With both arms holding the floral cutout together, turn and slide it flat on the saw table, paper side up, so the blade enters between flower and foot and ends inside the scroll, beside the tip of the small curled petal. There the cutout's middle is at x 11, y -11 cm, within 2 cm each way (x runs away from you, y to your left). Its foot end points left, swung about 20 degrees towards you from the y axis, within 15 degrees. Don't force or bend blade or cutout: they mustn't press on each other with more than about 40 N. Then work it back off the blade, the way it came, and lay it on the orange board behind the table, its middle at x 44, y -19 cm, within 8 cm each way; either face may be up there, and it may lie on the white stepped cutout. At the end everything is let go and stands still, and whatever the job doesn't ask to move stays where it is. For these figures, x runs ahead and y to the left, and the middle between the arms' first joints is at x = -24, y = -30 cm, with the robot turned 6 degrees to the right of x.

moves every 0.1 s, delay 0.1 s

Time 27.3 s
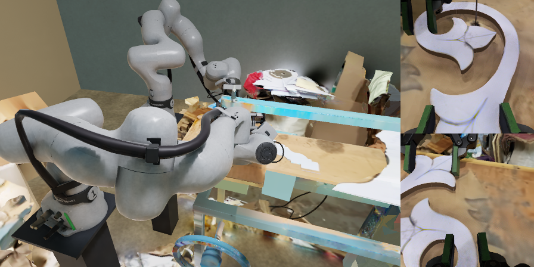C533 R547655482498545590600498503022e473580348 L534657510493557418400498507061e452561617

R482501504 L481502503501503499490e484496498
R482501504 L481502503501503498490e484496498
R481501503 L481502502501503499490
R481501502 L481502501
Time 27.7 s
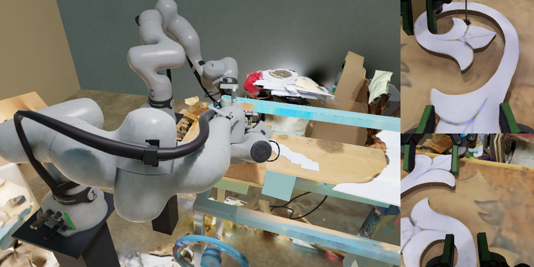C533 R543656483498545589600498503022e473581347 L531657511493558419400499507061e448561617

R484501501501499503490 L484502500
R486501500501499503490 L485502499
R487501499501499503490 L486502498
R488503499 L488504498
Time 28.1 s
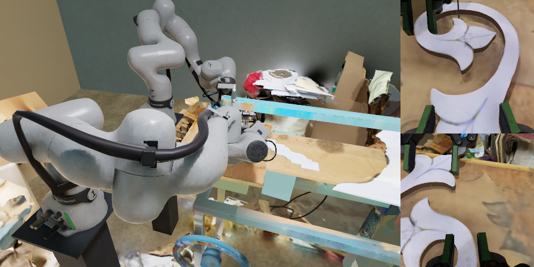C533 R541656483498545590600499503022e472581347 L528657511493558419400498507061e445561617

R490505499 L489505498e496499499
R491507500 L490507499e498501500
R492510500 L491509499
R493508500 L492508499
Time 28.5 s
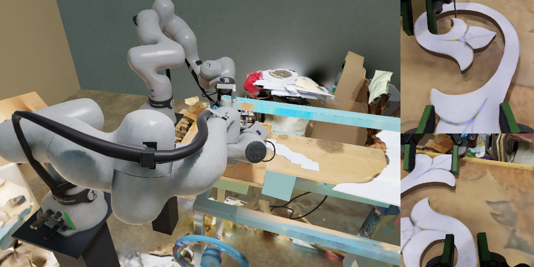C533 R540656483498544590600499503022e472581346 L527657511493558419400498507061e445560616

R494507500 L493507499
R495505499 L494505498
R496504499 L495504498
R496504499 L495504498
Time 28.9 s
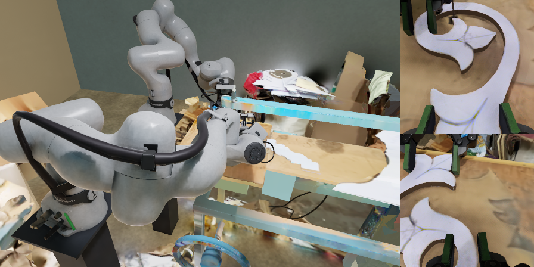C533 R540657484498544590600499503022e472582346 L527658511493558419400498507061e445561617

R496504499 L495504498
R496504499 L495504498
R496504499 L495504498
R496504499 L495504498
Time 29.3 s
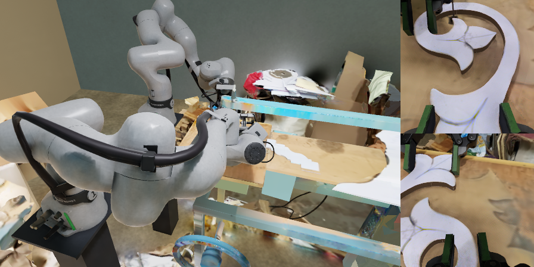C533 R540657484498544590600499503022e472582346 L527658511493558419400498507061e445561617

R496504499 L495504498
R496500499 L495501498500502498490
R497496499 L496498498500502498490
R497492499 L496495498500502498490
R500492500 L499495499500502498490
R502493500 L502495499500502498490
R506494500 L505496499500502498490
R509495501 L508497500e505507503
R512495500 L511498499e508509504
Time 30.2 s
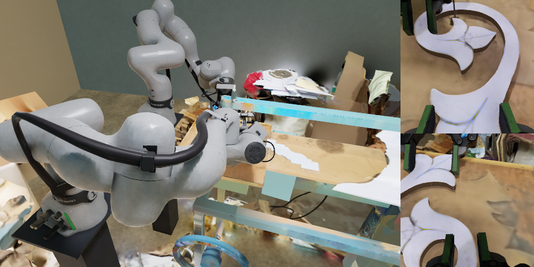C533 R540656484498544590600498503022e472582346 L528657511493559419400499507061e445561617

R514496499500500503490 L514499498
R516497498 L515500497499503499490
R516498497500500503490 L516500496499503499490
R513499498500500503490 L513501497
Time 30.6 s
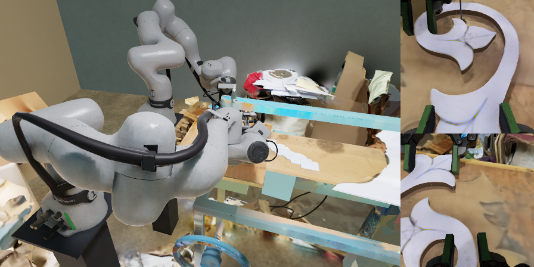C533 R543655483499544590600497503022e472582346 L531656511494558419400500507061e446563617

R512499497500500503490 L511501496
R511499497500500504490 L510501496
R510500497500500504490 L509501496
R511500496500500504490 L510501495
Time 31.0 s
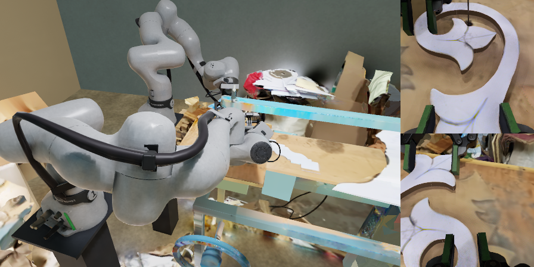C533 R545655482499544590600497502022e472582347 L533656510493558419400500508061e449564618

R512500495500499503490 L511501494
R510500496500499503490 L509501495
R509500497500499503490 L507501496
R506500499500499503490 L505501498
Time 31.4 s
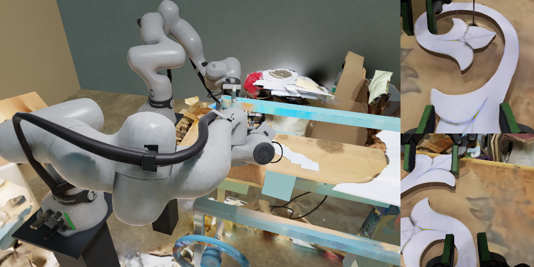C533 R547655481499544590600498502022e472582347 L535656509493558419400499508061e451565618

R505500500 L504501498
R505500500 L503501499
R505500500 L503501499
R505500500 L503501499
R504500500 L503501499
R504500500 L503501499
R508500499 L506501498
R511500498500499503490 L510501497
R514500497500499503490 L513501495
R516500496500499503490 L515501495
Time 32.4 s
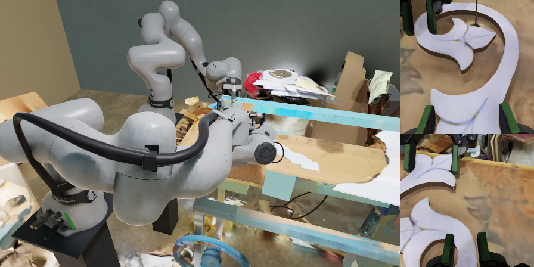C533 R548655480499545590600498502022e473582347 L536656508493558419400499508061e453566618

R517500495500500503490 L516501493
R517500494 L515501492
R516500493 L515501491
R515500492500499503490 L514501491
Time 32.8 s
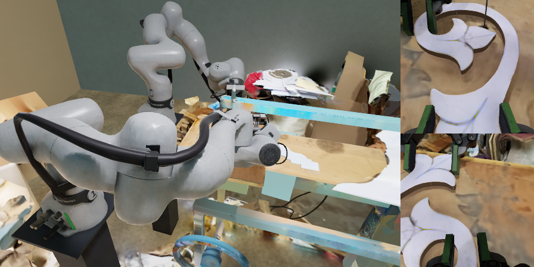C533 R551655479499545589600498502022e473583347 L539656507492558419400499509061e456567618

R514499491 L513501490
R513499491 L512501489
R512499491 L510501489
R510499491 L508501489
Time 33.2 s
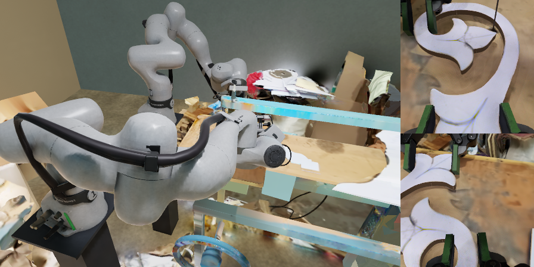C533 R554655476499545589600499502022e473583347 L542656504492558419400499509061e461567618

R508499491 L506501489
R507499491 L505501489
R506499490 L504501488
R506499489 L504501488
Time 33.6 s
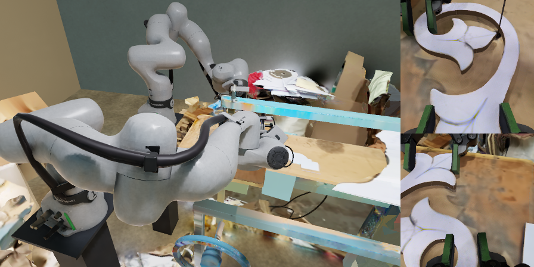C533 R555655474498545589600499502022e473583347 L543656502492558419400499509061e463567618

R505499489 L503501487
R504499489 L502501487
R503498489 L501501487
R501498489 L500501487
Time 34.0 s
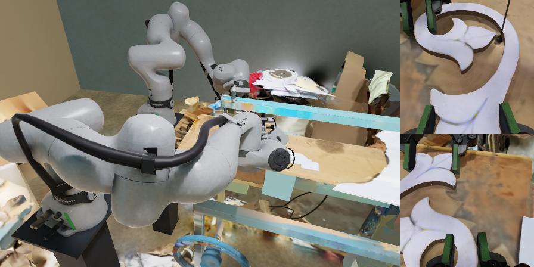C533 R555656472498545589600500502022e472583346 L543656500492558419400499509061e465568618

R500498489 L498501487
R499498488 L497501487
R497498487 L495501486
R495498487 L493501485
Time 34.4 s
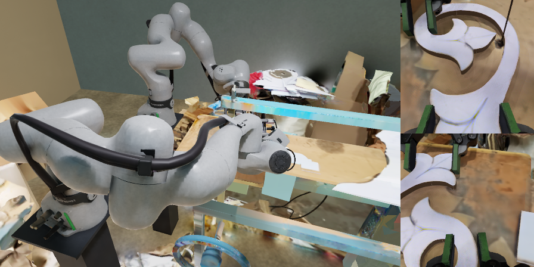C533 R555656470498545589600500502022e471583345 L543656498492558419400498509061e467568617

R494498487 L491501485
R493498487 L490501486
R493497489 L491501487
R493497490 L491501488
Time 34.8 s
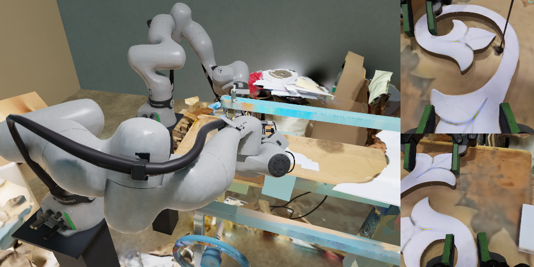C533 R554656468498544590600500502022e469583342 L542656496492558419400499509061e468568617

R493497490 L491501488
R494497491 L492501490
R496497493 L493502491
R497497495 L495502493
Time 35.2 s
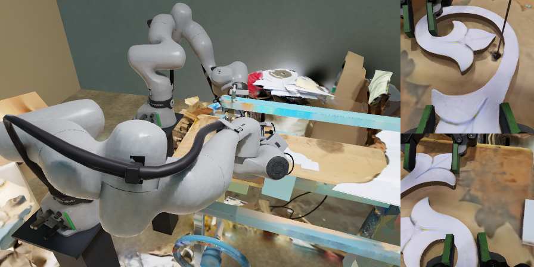C533 R553656466499544590600500502022e468583340 L540656494492557418400499509061e469568617

R498497496 L495502495
R498497497 L496502495
R498497497 L496502495
R498497497 L496502495
R498497497 L496502495
R498497497 L496502495
R492495492 L490501491
R487494488498500501490 L485500486500502499490
R480494479498501501490 L480500478500503499490
R476494472498503501490 L478500472500505499490
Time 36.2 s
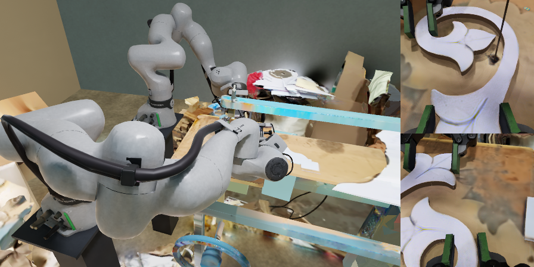C533 R551655464499544590600500502022e465582338 L539656492492556418400498509061e470568617

R471495469498505501490 L476502470501507499490
R468496469498507501490 L474503471501509498490
R463497476498509501490 L470504478502511498490
R458497483498510501490 L467505485502512498490
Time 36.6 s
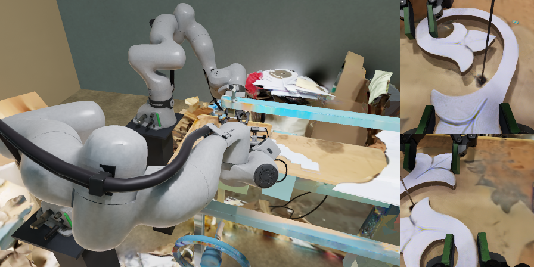C533 R545655456503544590600500497022e459580331 L534655485487556418401498514061e473568616

R456498494498510501490 L465505497502512498490
R455498504498511501490 L465505506502513499490
R455497512498510502490 L465505514502513499490e481495504
R456497517498510502490 L465503518501513499490e476495505
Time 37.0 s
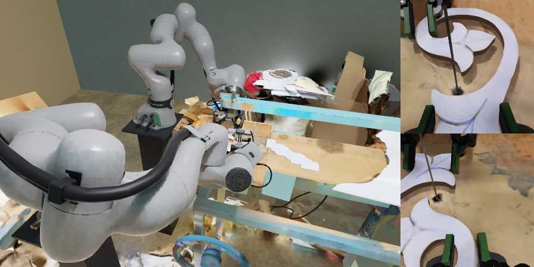C533 R534655453513544589599499486022e451578326 L526655483480556420403499524061e473568616

R457495519498509502490 L466502520501512499490
R458495519499508502490 L466501520500511499490
R463495522499507502516 L469501522500510499490
R467495525499505502516 L472502525501508499490
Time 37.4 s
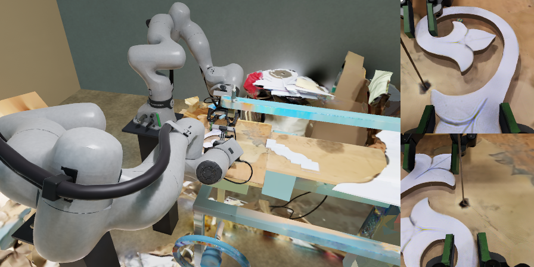C533 R522655459523544587597499475022e451577326 L517655489471556422406499534061e464567618

R476489530499503503516 L479502530501506499490
R481484535499501503509 L486502534501505498490e464492501
R484480527498499504500 L498499540501503497490e462492500
R483479517498498505500 L507496545501501496490
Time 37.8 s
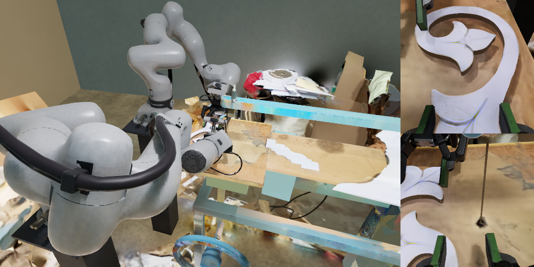C533 R519650466528542586596498470038e455576328 L511656497466556424408496539061e455566618

R481482498497498505500 L515493549500500496490
R479484484496498505500 L519492551500500496490
R477489478496498505500 L519491545499500496490
R472492471496497505500 L526490540498500497490
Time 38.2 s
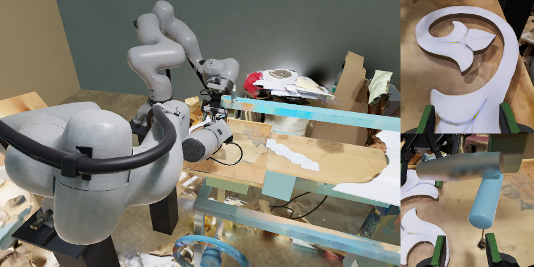C533 R520641467530541586595497468038e453571329 L512655512466558426408497539061e444565618

R468494468497496506500 L532488538497500498490
R467496469497495506500 L534489534497501498490
R467497469497495506500 L543490529497501498490
R467498469497495506500 L549491523497501497490
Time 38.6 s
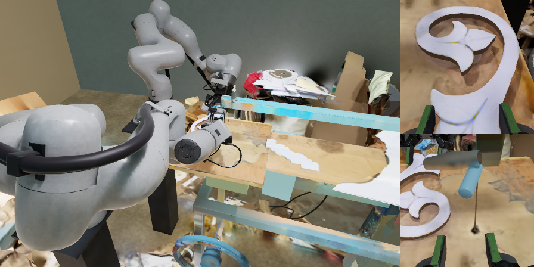C533 R518637459531542585595497468038e444566324 L517654522467559426408496538061e441565618

R468499474497494505500 L550491516496501498490
R468501477497494505500 L555492509496502498490
R469502480497494504500 L559492504495502498490
R470504484497494504500 L557492501495502498490e547517503
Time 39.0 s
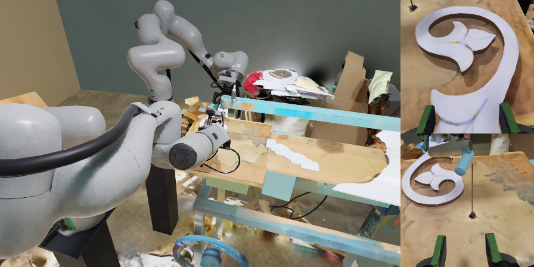C533 R515634448530542585594498467038e431563319 L529654528467560427408497539061e450566618

R472505489497494504500 L558492496495501498490
R473507494497494504500 L559492493495500499490
R475507497497494504500 L555492491495499500490
R476508501497493503500e488493499 L556493487495499500490
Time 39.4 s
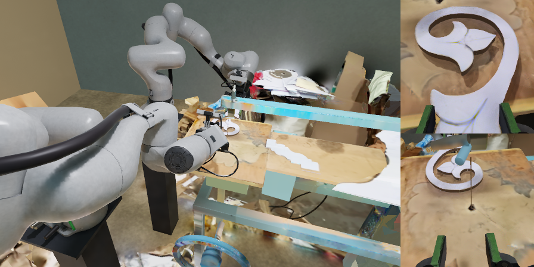C533 R514633444531543585594499467038e425562317 L542654527467560427408498540061e461570618

R477509502498493503500e491494500 L558494485495500500490
R477510503498494505500 L555494484495500500490
R478511503498495506500 L555495480496499500490
R478511503498495505500 L555495476496499501490
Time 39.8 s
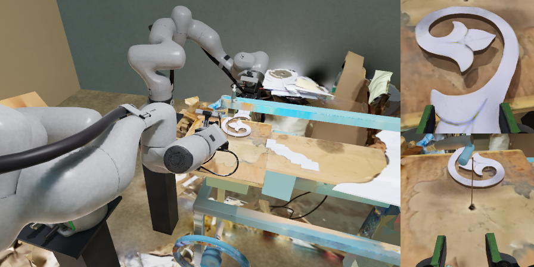C533 R514633444530543585595497468038e424562317 L553654524467560427409499540061e472573617

R478511503498495505500e495495501 L555494473496499501490
R481510502498496505500 L555494469496499500490
R487508500499498504500 L554494466496499500490e549515479
R493504500 L553495464496498500490
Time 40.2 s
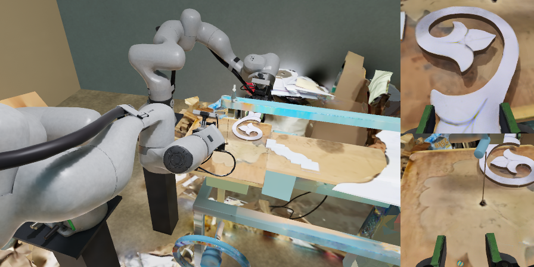C533 R509635445526545586596500472038e423561317 L565654517466560428409498541061e484576613

R498502500 L543495472495498500490
L542494470495498499490
L543494468495497499490
R502499501 L546494463496497499490
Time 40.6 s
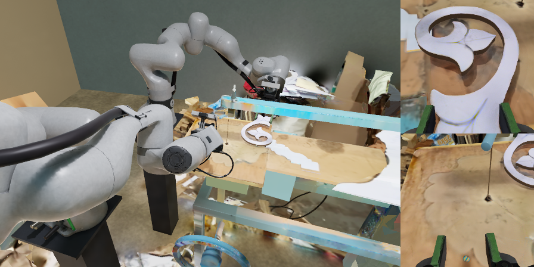C533 R508636445524546586596501472038e422560317 L574654508465559428409497542061e496579607

R502499501 L541493469496497499490
R502499501 L542493465496497499490
R502499501 L544493464496497499490e536500468
R502499501 L548493460496497499490e538500464
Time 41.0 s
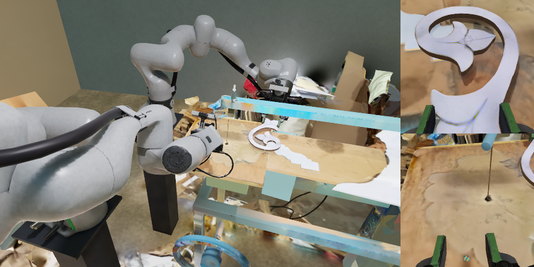C533 R508636445524546585596501472038e422560317 L582654499465559427409497542061e504581601

R502499501 L542493468496497499490
R502499501 L543494466497498498490
R502499501 L545493465497497498490
R502499501 L548493461497497498490
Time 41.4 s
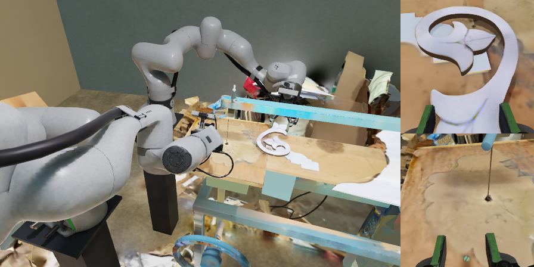C533 R508636445524546585596501472038e422560317 L589654490464559428409497542061e512582594

R502499501 L541493468496497498490
R502499501 L542498466496497499490
R501499501 L543501465496497499490e529505456
R501499502 L541502468496497499490e526503458
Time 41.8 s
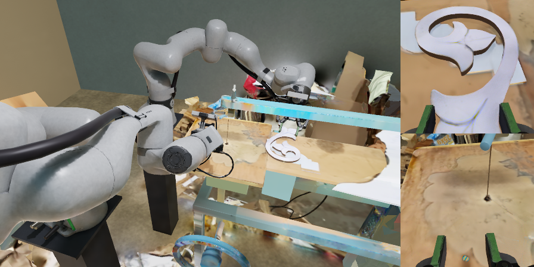C533 R508636444525546585596501472038e422560317 L596655483465559428409497541061e518583586

R501499502 L538501469496498498490
L537499473497499497490
L531502481497499497490
L525506489497499497490
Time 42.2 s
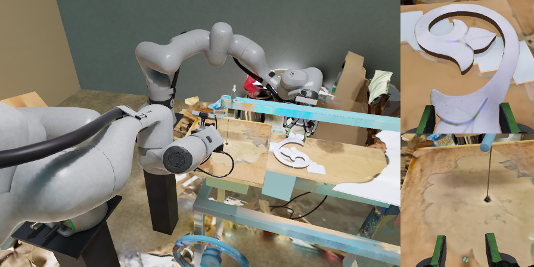C533 R508636445524546586596501472038e423560317 L602656475465558427409496540061e523585578

L521506494497499497490
L518505497497499497490e507497485
L517503497497498497518e506495487
L517502497498499496518
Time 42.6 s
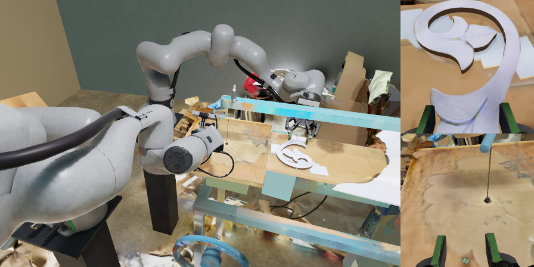C533 R508635445524545586596501472038e423561317 L603658473464557426409496540061e524586575

L517501497499499496518
L517498496499499495511
L518495496499499495500
L515495497500499496500
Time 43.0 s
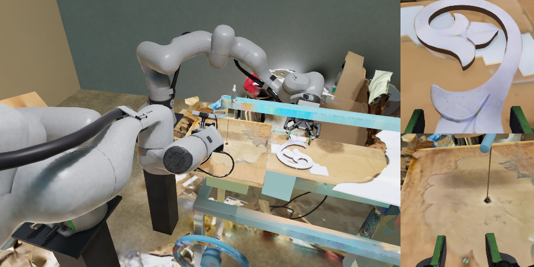C533 R508635445524545586596501472038e423561317 L605659473465556425408497540078e525586574

L510495498500500497500
L505496499
L501499501
L499501501
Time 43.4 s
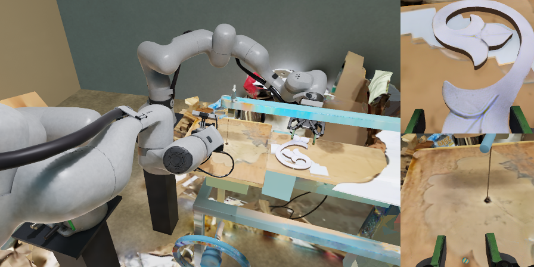C533 R508635445524545586596501472038e423561317 L608657472467558425408500540078e526584571

L498502501
L498502500
L498495500
L498489499
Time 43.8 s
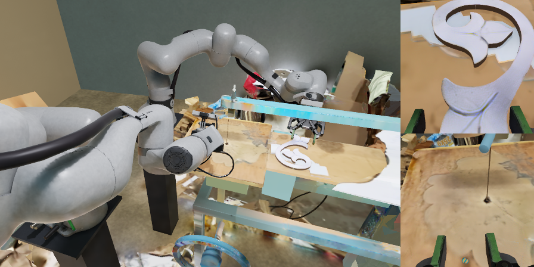C533 R508635445525545586596501472038e423561317 L608658473467558425408499540078e526584571

L500477505
L503467510
L504462517
L503464521
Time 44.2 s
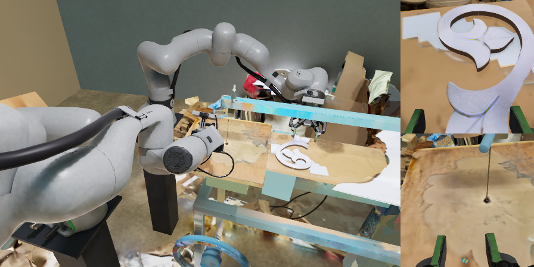C533 R508635445525545586596501472038e423561317 L609654473468557424408501539078e526582572

L502469522
L501476518
L499481514
L498485510
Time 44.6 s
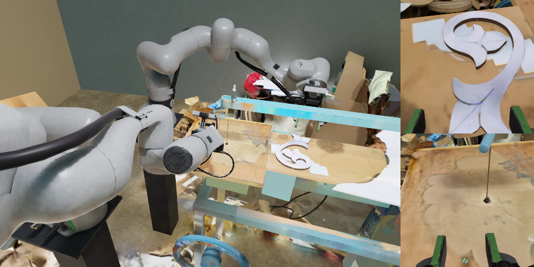C533 R508635445525545586596501472038e423561317 L612645479469558425408502539078e525578573

L498487509
L498488509
L498488509
L498487509
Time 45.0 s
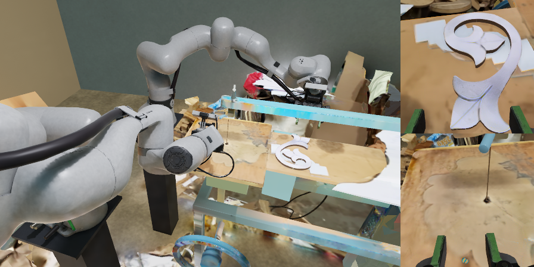C533 R508635445525545586596501472038e423561317 L613643481469558425408501540078e525578573

L498487510
L497489508
L496491506
L495493504
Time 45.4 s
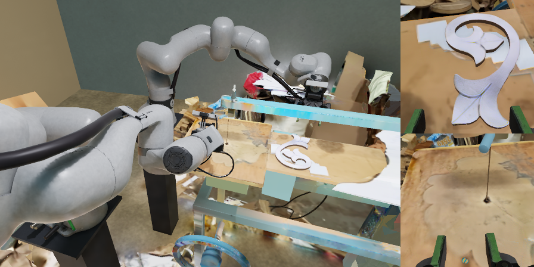C533 R508635445525545586596501472038e423561317 L614641483469558425408502540078e524577573

L495494504
L496496503
L497498503
hold
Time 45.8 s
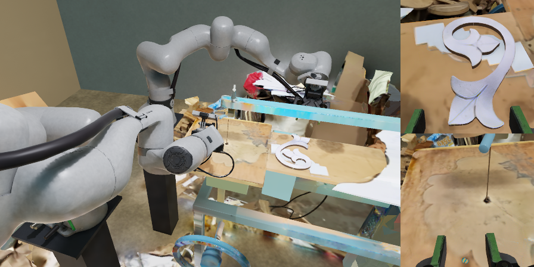C533 R508635445525545586596501472038e423561317 L612639483467557425408500540078e524577574

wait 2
L500502499
L500502499
L500502499
L500502499
L500502499
L500502499
hold
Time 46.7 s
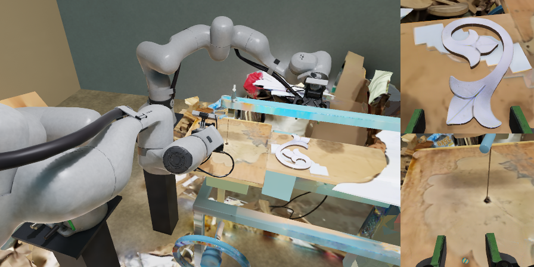C533 R508635445525545586596501472038e423561317 L612639484467557425408499540078e524577574

hold
hold
hold
hold
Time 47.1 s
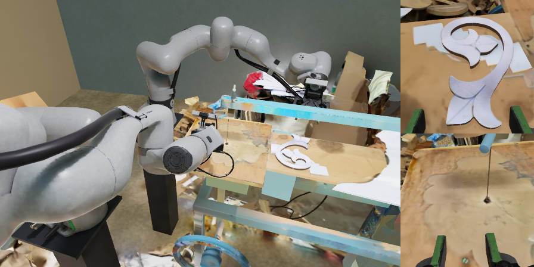C533 R508635445525545586596501472038e423561317 L612640483467557425408499540078e524577574

L490503495500499500460
L479506491500499500460
L467510486501500499460
L459512484501500499460
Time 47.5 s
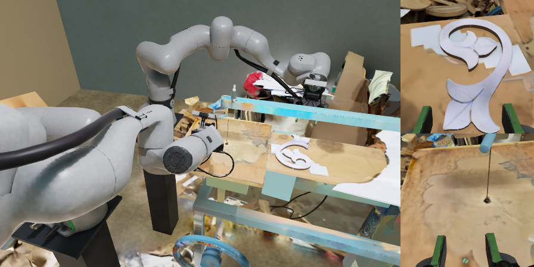C533 R508635445525545586596501472038e423561317 L609641481466556425408499540057e523577576

L465509489501500499460
L462509489502499499460
L460510490503499498462
L466509493503499498472
